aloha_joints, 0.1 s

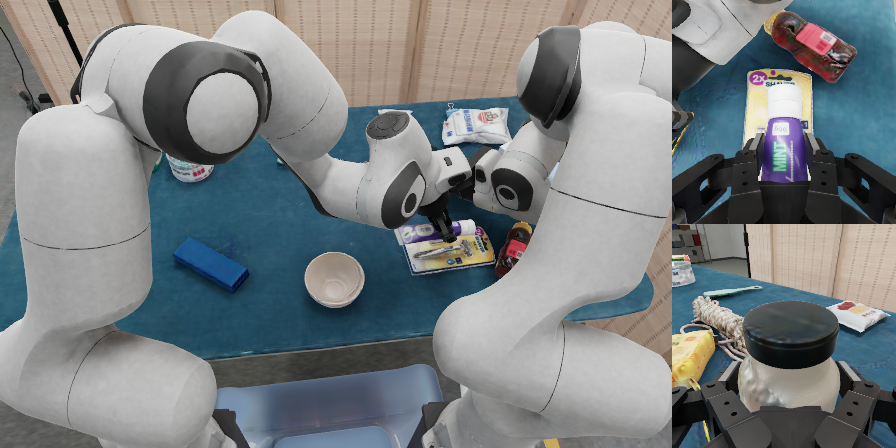R joints -21 38 4 -124 110 118 152, 604 -251 41, 67 67 -31, 71 -70 0, 79. L joints -17 28 -34 -128 -12 174 2, 385 -251 99, 5 -45 -89, -99 -16 2, 36. Camera -200 0 871, 62 -3 -79, -4 -100 0
[-0.292, 0.495, -0.586, -2.241, -0.205, 3.039, 0.043, 0.42, -0.370, 0.665, 0.071, -2.167, 1.915, 2.053, 2.645, 0.93]

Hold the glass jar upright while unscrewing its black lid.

[-0.215, 0.636, -0.669, -2.209, -0.188, 3.172, 0.143, 0.00, -0.372, 0.665, 0.073, -2.167, 1.914, 2.054, 2.645, 0.46]
